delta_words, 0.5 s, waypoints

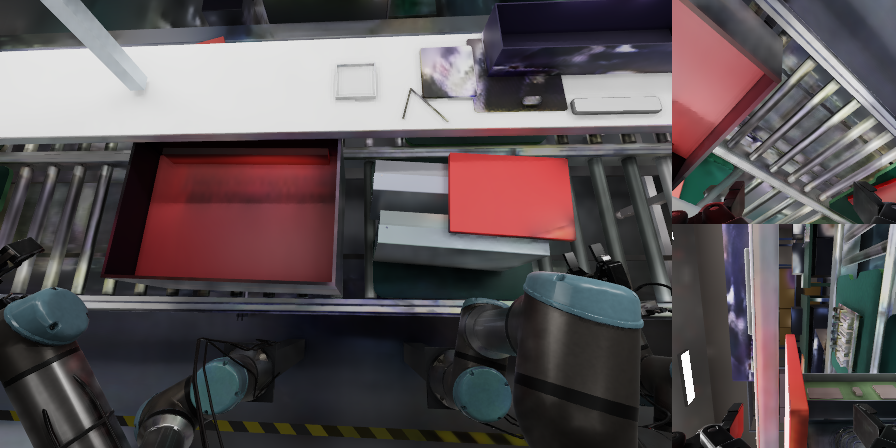R 511 762 156, -22 0 97, 0 100 0, 88. L -654 576 104, -33 86 39, -76 0 -65, 88. Camera 1037, -6 96 28, 100 7 0

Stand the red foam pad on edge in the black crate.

R left 26 away 40 tipaway 0 L right 0 tipaway 0
